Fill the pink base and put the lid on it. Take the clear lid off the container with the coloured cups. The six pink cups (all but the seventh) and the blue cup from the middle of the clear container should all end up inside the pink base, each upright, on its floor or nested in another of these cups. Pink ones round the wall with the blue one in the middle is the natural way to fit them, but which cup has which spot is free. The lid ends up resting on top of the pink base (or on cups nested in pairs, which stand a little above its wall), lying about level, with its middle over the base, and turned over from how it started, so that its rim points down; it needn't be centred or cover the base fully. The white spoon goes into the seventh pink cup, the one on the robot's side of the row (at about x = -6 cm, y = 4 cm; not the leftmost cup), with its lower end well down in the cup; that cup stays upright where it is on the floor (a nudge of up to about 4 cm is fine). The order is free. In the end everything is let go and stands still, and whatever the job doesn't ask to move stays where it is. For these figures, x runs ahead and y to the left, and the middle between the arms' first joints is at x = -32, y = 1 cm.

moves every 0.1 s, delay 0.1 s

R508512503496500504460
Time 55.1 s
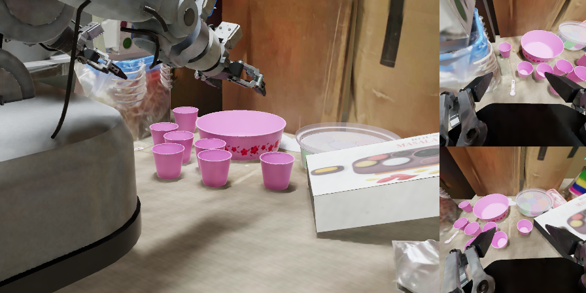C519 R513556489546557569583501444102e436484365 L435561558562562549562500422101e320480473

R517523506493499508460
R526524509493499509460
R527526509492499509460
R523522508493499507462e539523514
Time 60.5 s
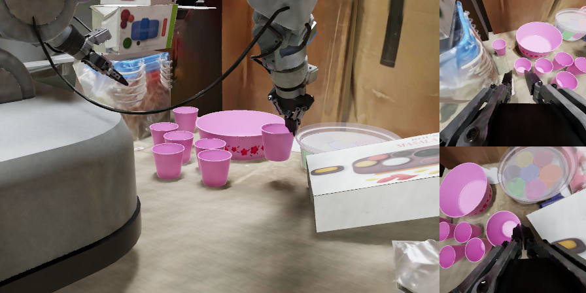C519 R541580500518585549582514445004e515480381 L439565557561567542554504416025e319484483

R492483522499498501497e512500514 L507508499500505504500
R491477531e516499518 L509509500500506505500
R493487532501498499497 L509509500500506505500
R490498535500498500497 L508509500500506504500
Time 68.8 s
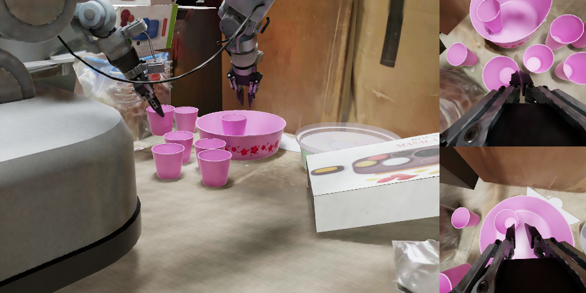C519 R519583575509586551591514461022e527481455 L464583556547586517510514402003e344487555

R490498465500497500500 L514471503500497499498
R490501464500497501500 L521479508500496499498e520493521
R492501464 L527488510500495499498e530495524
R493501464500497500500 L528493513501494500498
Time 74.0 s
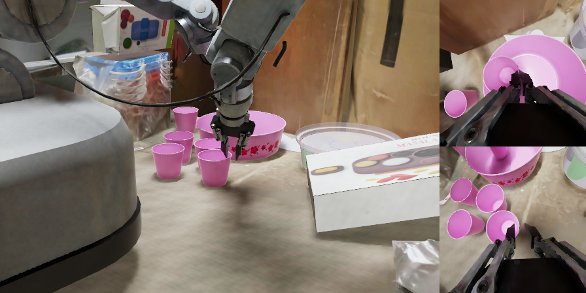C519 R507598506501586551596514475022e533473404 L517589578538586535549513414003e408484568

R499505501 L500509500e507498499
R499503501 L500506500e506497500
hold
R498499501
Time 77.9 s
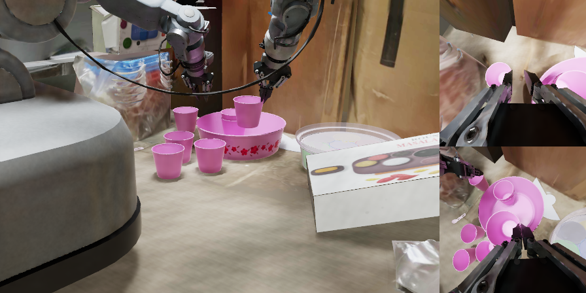C519 R527577552484586549599514507004e541464437 L487588604511579561593514465024e397491565

R508500508 L493505505501499500500
R505500508500499499496 L494505505
R504500508500498499496 L494505505
R504500508e501492513 L493505506500499500500
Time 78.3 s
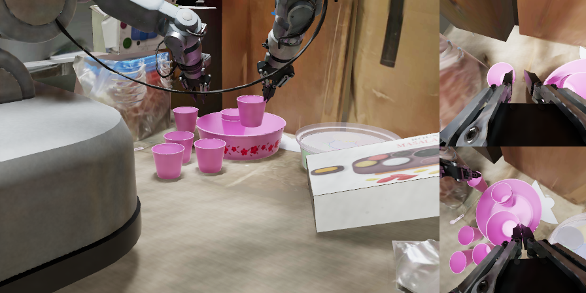C519 R529577555484586548599514509004e541463442 L485589606511578561593514466024e395491565

R505500507500499500496e501491513 L494504505
R504499504 L495503503
R503499502 L497502502
L499501501
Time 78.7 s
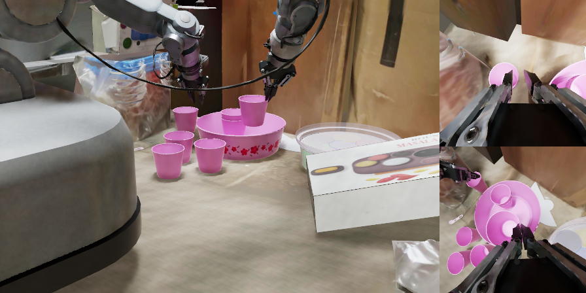C519 R530577557484586548599513510004e541461445 L484591607511579561593514466024e395491565

R499499502 L499501502
R499499502 L499500501
R499499502
hold
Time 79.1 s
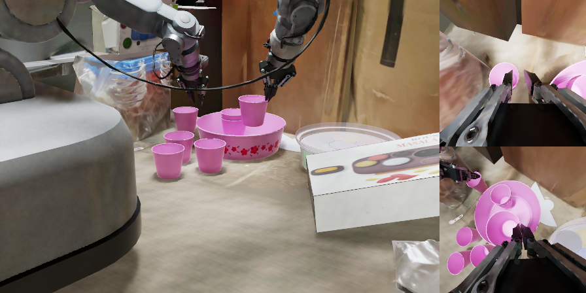C519 R530577557483586548599513510004e541461446 L484591607510578561593514467024e395491565

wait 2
R500512500 L499506501
R500524501 L499511501
R499534498 L498514500
R500532497 L499513499
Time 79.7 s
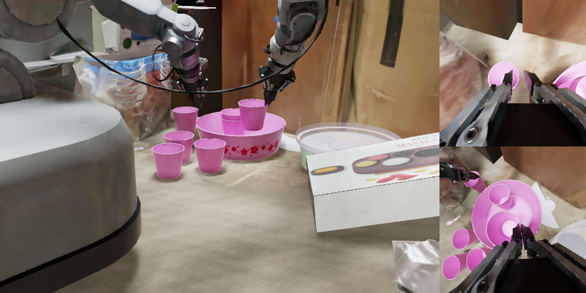C519 R530582558483586549599514510004e540463448 L483593608510579561593513467024e395491565

R501527497 L499511500
R502521498 L499508500
R501517498 L499507500
R501514498 L500506499
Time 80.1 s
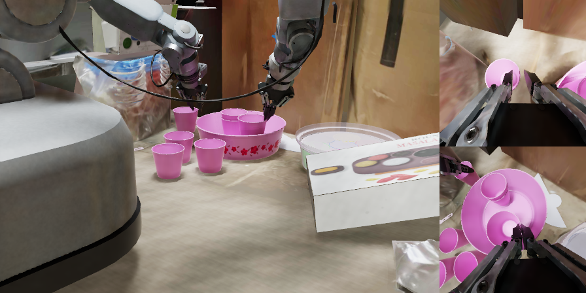C519 R530592558483586549599514510004e536469452 L483597608510579561593513467024e396493563

R500512498 L500505499
R500511498 L500504499
R499510498 L500504499
R500510498 L500504499
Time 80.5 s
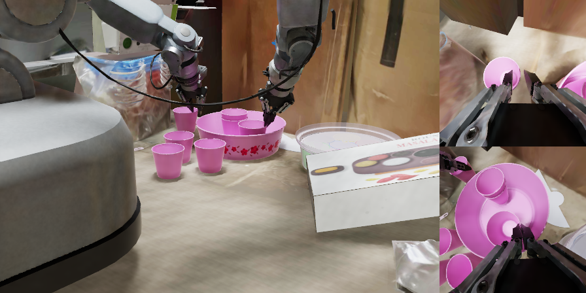C519 R530596558483586549599514510004e534471453 L483599608510579561593514467024e397493563

R499510498 L501504500
R500507498 L501503500
R499504498
R500502499
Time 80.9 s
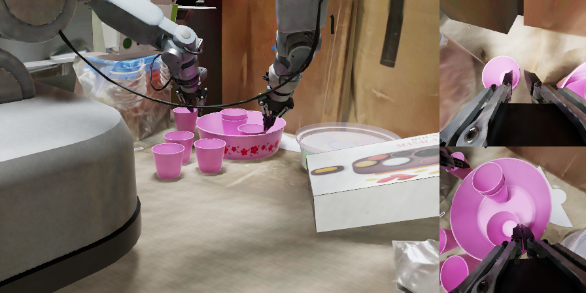C519 R530598558483586548599514510004e533473454 L483600608510579561593514467024e397494562

R499502499
R499502498
R499502498
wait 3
R500500500500500500520 L500500500500499500476
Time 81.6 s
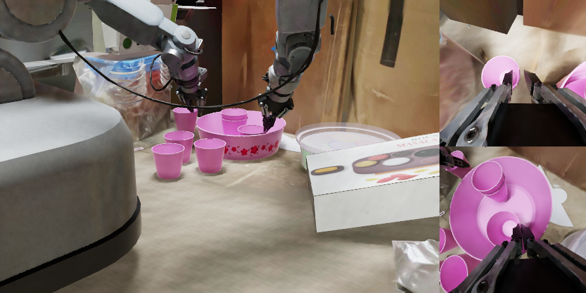C519 R530599558483586548599514510004e533473454 L483600608510578561593514467024e397494562

R500500500500500500520 L500500500500499500476
R500499500500500500517 L500500500500500500486
R500499500500500500506 L499499500
hold
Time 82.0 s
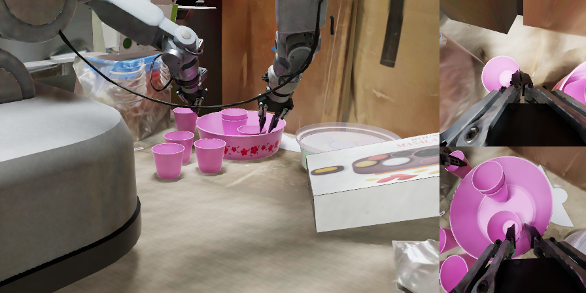C519 R530598558483586548599514510023e533473454 L483600608510578561593514467002e397494562

hold
R501488500 L500485500
R501476500 L500470500
R497463499501503500500 L504454500
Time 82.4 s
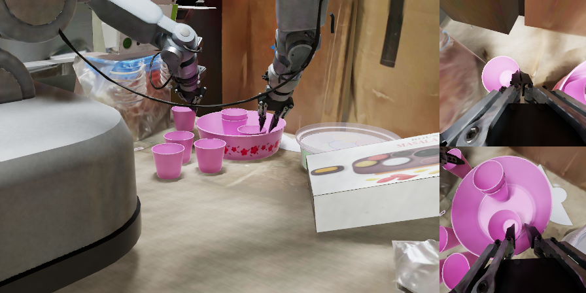C519 R531595557484586548599513510023e535470451 L481595608509578561593515468002e395492564

R490459495501506501500 L506447499
R483470490501508501500 L508451494500502499499
R480482490501509501500 L510458490500504499499e488494506
R479491488501508502500 L509466487500505499499e489497503
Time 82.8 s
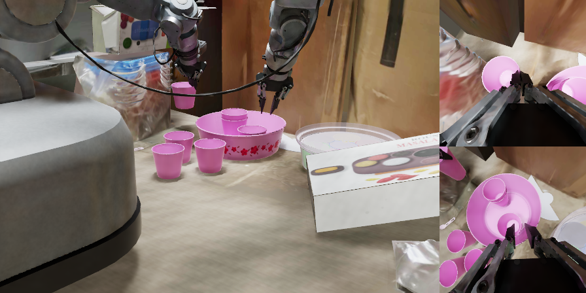C519 R529584554490586550599512499023e540466442 L482578607510578561593515466002e391487569

R480496485501509502500 L511477480500509499499
R482499484500511501500 L515486471500513499499
R482500487500508501500 L514492472500512499499
R481500488501508502500 L513497471500512500499
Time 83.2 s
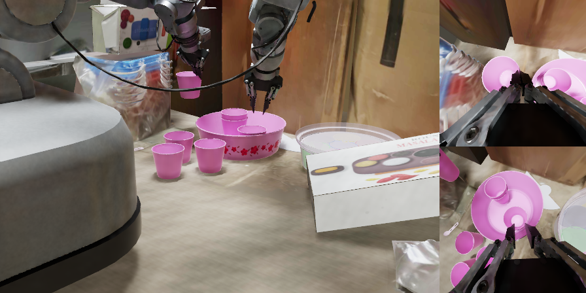C519 R522583547497586551598513484023e540468434 L488570597520578559587514453002e387486570

R484500485500511501500 L513500469500514500499
R483502485500509501500 L512501472500512500499
R481500487500509501500 L511502473500511500499
R484501485500511501500 L514503469500513500499e498506495
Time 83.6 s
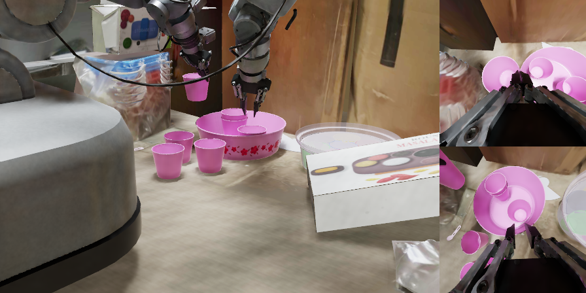C519 R519583542506586551594512469023e538471429 L492570587529578555578514439002e387486570

R483501488500508502500 L513502471499512500499e498506495
R483503485500509502500 L512503470499512500499
R484502483501511500500 L515500469500513500499
R481504483500508501500 L512502471500511500499
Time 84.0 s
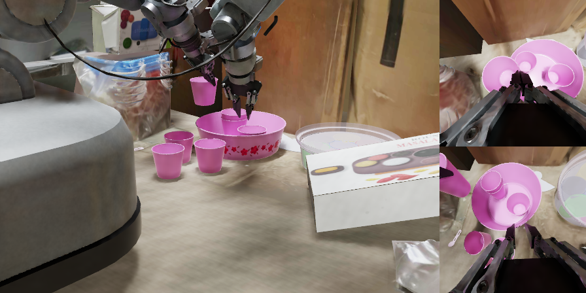C519 R515583537512586550590513458023e536474425 L497571576537578550567514427002e387488569

R479507483500507502500 L512500474500511499499
R484508483500507501500 L511501476500511500499
R482510482499506501500e489514489 L510501477500510500499
R486507486500505501500e490513490 L509500482500508500499e502504497
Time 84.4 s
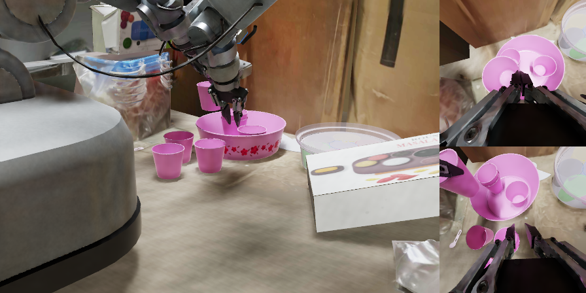C519 R508586530517586549585513448023e534478422 L501572566544578543556514418002e388488569

R488506491 L507500485500506500499e501504497
R492506493 L506500487500505500499
R495506494 L505499489500504500499
R495506494 L504499491500504500499
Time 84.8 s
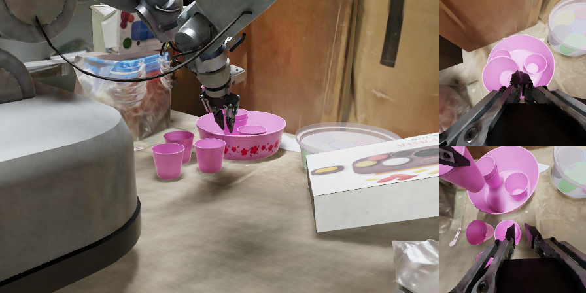C519 R504588526517586549583514445023e531481419 L504573560548579539548514414002e389488568

R496505494 L505499492500504499499
R496505494499501500500 L504499492500503499499
R496505495 L503500492500503500499
R495504497 L504499493
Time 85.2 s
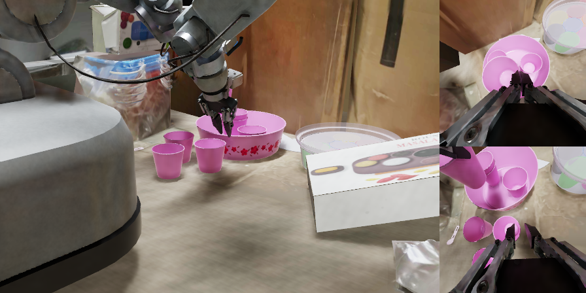C519 R503590524518586548582514445023e531482419 L505573557550579537544514411002e389488568

R497502498 L503499496
R498501499 L502499499
hold
hold
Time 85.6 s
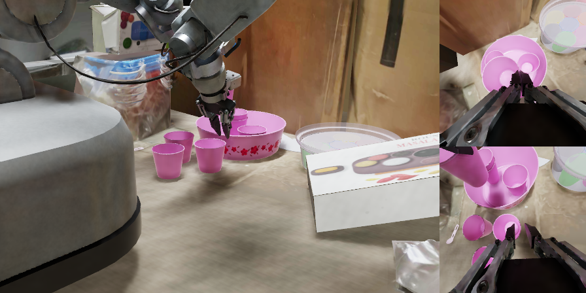C519 R502591524518586548582514445023e530483419 L506572556550579536543514411002e390489568

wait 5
R500505500 L500515500
R500510500 L499530500
R500509499 L496527500
R501509500 L496527502
R501510501 L500528502
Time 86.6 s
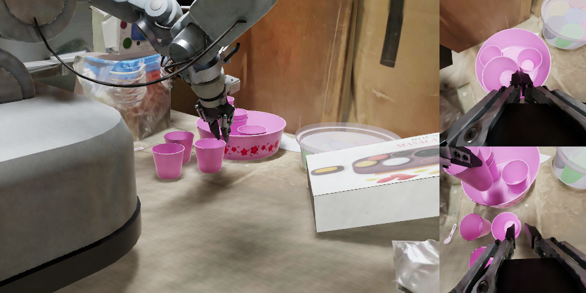C519 R502593524518586548582514445023e529484420 L506581556550578536543514411002e391491566

R501510500 L496531501
R500508499 L497525501e500511489
R500506500 L499519501e499510490
R500506500 L498516501
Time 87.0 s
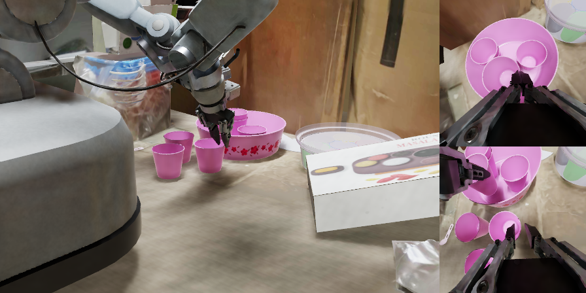C519 R502597524518586548582514445023e528485421 L506592556550578536543514411002e392494562

R501505500 L499513502
R500504500 L499510501
R500503500 L499509500
R500503500 L499509500
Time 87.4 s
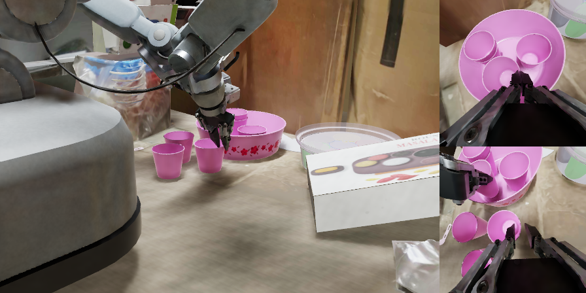C519 R502598524518586548582514445023e528486421 L506596557550578537543514411002e393496560

R501503500 L499509499
R500503500 L499509499
R500503500 L499506499
L499503500
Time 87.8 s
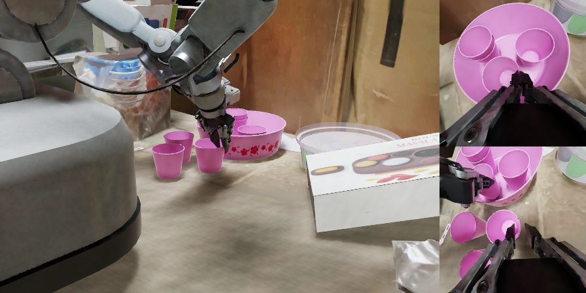C519 R502599524518586548582514445023e528486421 L506599557550579537543514411002e394496560

hold
hold
hold
R501500500501500500476 L500501499500501500523
R500499500501500500476 L500500499500501500523
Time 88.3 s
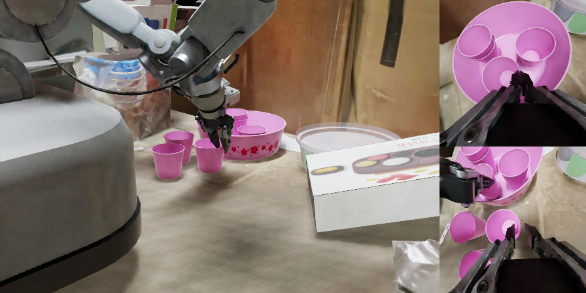C519 R502599524518586548582514445015e528486421 L506599557550578536543514411005e394496559

R501500499500500500485 L499500501500500500518
L499499501500500500505
R501499499
hold
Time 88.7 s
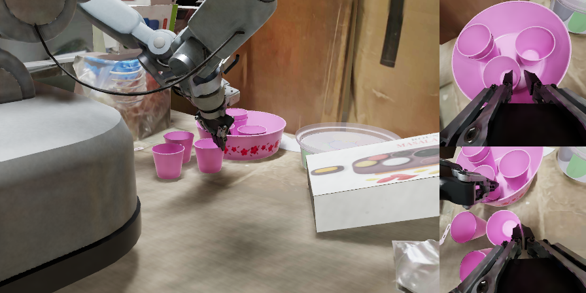C519 R502600524518586548582514445005e528486421 L506599557550579536543514411023e393496560

R500484500 L501486500
R500468501 L500474500
R500451505 L496462498498500499500
R501443507 L490458496495500499500
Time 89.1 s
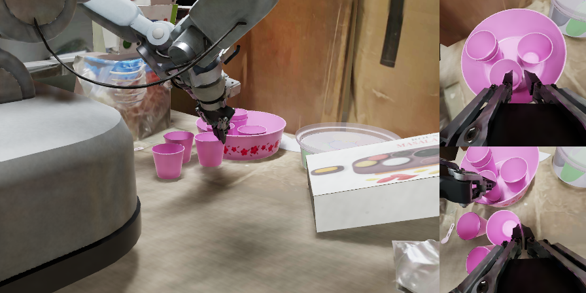C519 R502592523518586547582513444005e530483419 L505593557550579536543514411023e391494562

R508454515e507489492 L481471495492500499500
R515467523e504494499 L475483493491500499500e464490508
R519477522501499500496 L471493493491501500500e464492505
R523487524 L472498492490500500500
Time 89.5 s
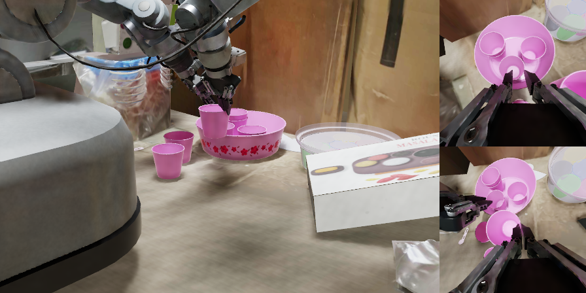C519 R506576529517586548583514446005e533478418 L494583555550583526543503410023e378489568

R528496527501499499496 L471501494490500500500
R529501529500499499496 L470503494491500500500
R529501529500499500496 L470506496493500500500
R528501527501499500496e498504513 L474508495494500500500
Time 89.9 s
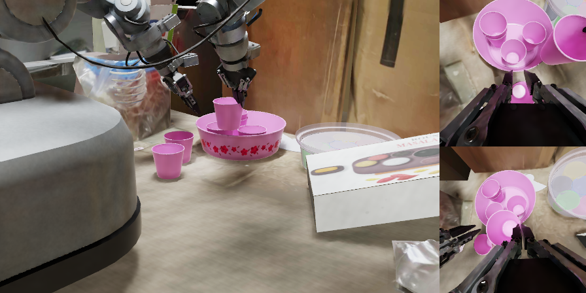C519 R516576539515586548584514448004e534477423 L483584554550585516543492410023e367484569

R526501523e497505510 L476509495495500500500
R519502517500500499496 L481507495496500500500
R514501514 L485507496
R513499513 L490507497
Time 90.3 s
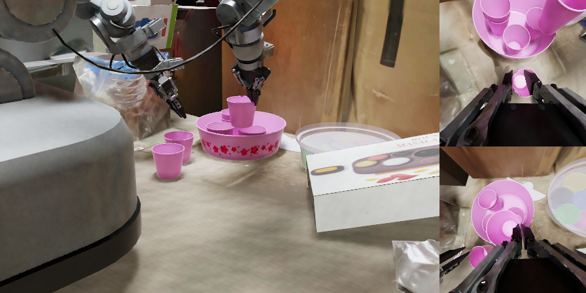C519 R524577546516586548585513449004e534478427 L475587553550586512543487411023e360481569

R511499511501499500496 L491507496
R508500509 L492506498e493502496
R508500508 L492505499
R506499508 L493505500
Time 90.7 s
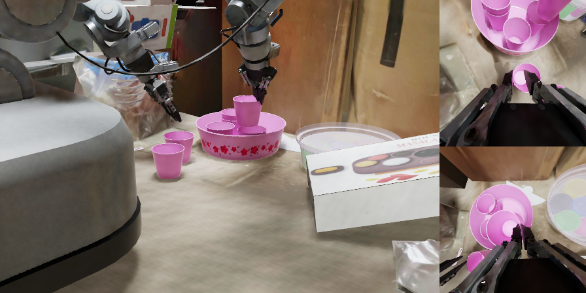C519 R527577549515586549585514450004e534478430 L472589551550586511543487411023e358481569

R507498508 L494504501
R507499508 L495504500
R505499507 L495504500499500500500
R503499504 L496503500
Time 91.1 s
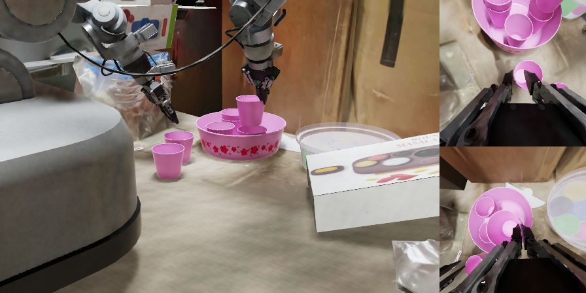C519 R529577551515586549585514450004e534478431 L471590551550586511543487411023e357481568

R501498503 L497502502
R500498502
R500498502
R501498502
R500498502
hold
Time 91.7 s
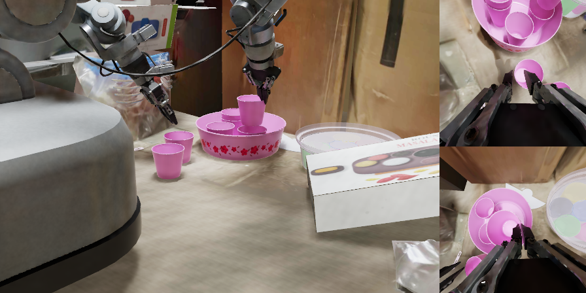C519 R529577552515586549585514450004e534478432 L470590552550586511543486411023e357481568

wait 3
R501511500 L500507500
R501520500 L500513501
R501525497 L500514500
R500517496 L501508500
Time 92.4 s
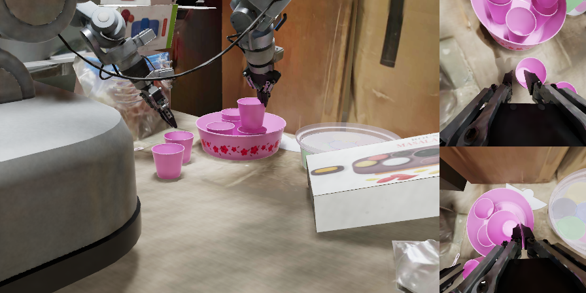C519 R530582553515585550586514450005e533479433 L470594552550586511543486411023e358482568

R501513498 L501506500
R500512499 L502506500
R500513498 L501507500
R500512497 L501506500
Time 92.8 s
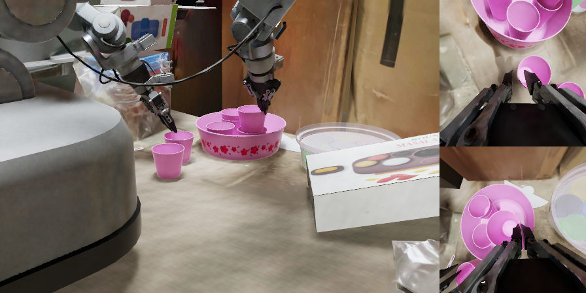C519 R530586553515585550586514450005e532481435 L470597552550586511543486411023e359483567

R500511498 L501505500
R500511498 L502505500
R500510498 L502504499
R500509497 L501504499
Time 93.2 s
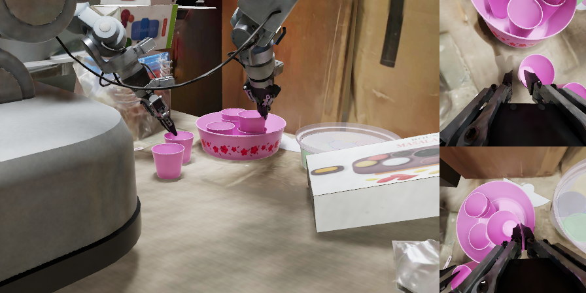C519 R530589553515585550585514450005e531482435 L470599553550586511543486411023e359484567

R500507497 L501502499
R499504498
R499502498 L502499499
R499502499 L502499499
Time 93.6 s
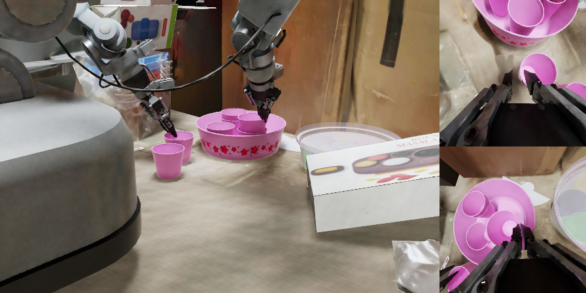C519 R530590553515586549585514450005e531483436 L470599553550586511543486411023e359484567

R500502499 L502500499
R500502498
R500502498
hold
hold
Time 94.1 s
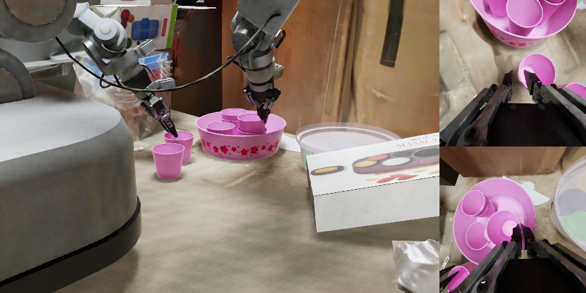C519 R530591552515586549585514450005e531483436 L470599552550586511543486411023e360485566

hold
hold
R500500500500499500526 L500499500500500500477
R500500500500499500526 L500499500500500500477
R501499500500500500521 L500499500500500500486
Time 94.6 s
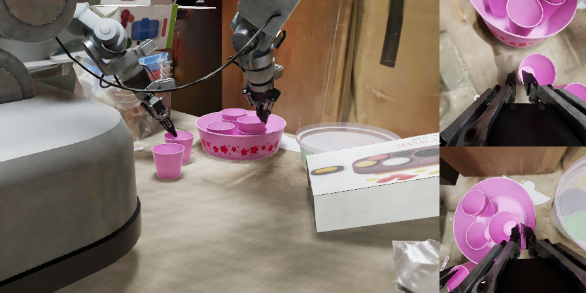C519 R530591552515586549586514450023e531483436 L470599552550586511543486411002e360485566

R501499500500500500506
R501498500
hold
R500492501 L500484501
